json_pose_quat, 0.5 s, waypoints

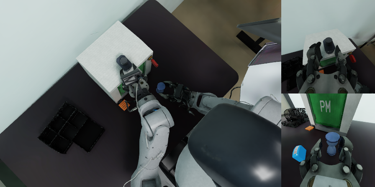R 370 -143 74, 90 42 -6, 42 -91 -1, 54. L 489 -37 385, 93 -29 -23, -30 -95 -1, 41. Camera 253 126 1334, 14 -13 -98, -70 -71 0
{"right": {"position": [0.370, -0.143, 0.074], "rotation": [0.152, -0.712, -0.154, -0.668], "gripper": 0.054}, "left": {"position": [0.489, -0.037, 0.385], "rotation": [0.091, 0.775, -0.120, 0.613], "gripper": 0.041}}

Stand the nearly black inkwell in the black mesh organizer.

{"right": {"position": [0.347, -0.158, 0.085], "rotation": [0.153, -0.711, -0.151, -0.670], "gripper": 0.055}, "left": {"position": [0.516, -0.046, 0.387], "rotation": [0.090, 0.775, -0.112, 0.616], "gripper": 0.042}}
